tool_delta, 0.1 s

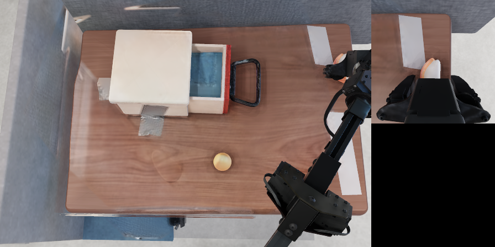R 269 740 299, 0 92 40, 100 0 0, 51. Camera 765, -6 96 26, 100 6 0

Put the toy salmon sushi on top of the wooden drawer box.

R502497507500500499496
